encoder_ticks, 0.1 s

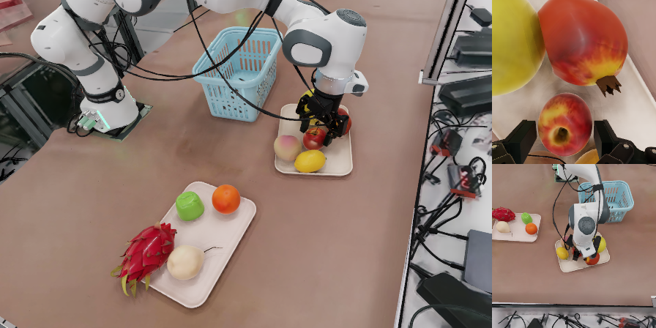R joints 9 53 -3 -70 -2 114 -64, 707 75 42, -15 -8 -99, 94 -31 -11, 67. Camera 860 -604 732, -34 56 -75, 91 40 -11
2151,2652,2016,1251,2026,3340,1319,67

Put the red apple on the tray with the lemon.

2151,2648,2017,1256,2025,3332,1319,67
